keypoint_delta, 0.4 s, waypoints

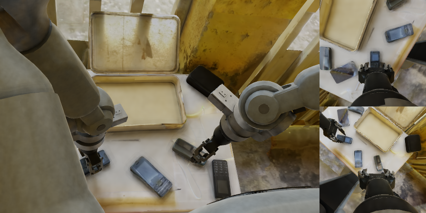R 263 750 347, -10 99 10, 69 0 73, 80. L -38 847 325, 0 100 0, 52 0 -85, 59. Camera 861, 16 83 53, 98 -19 0

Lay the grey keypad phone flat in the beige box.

R500500500503500504497500497 L501489499487501521511501480
